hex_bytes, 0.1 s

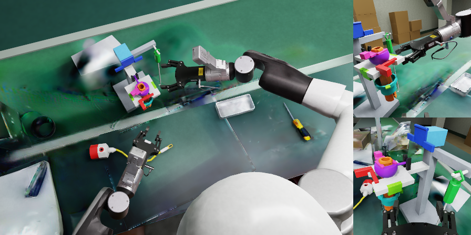R -37 839 429, -97 23 4, 3 -7 100, 68. L -80 893 248, 33 28 90, 93 9 -36, 33. Camera 1059, 0 95 32, 100 0 0

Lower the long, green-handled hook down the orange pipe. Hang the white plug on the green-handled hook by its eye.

82082F7E173184383500878681C7FB74E7AB83D847
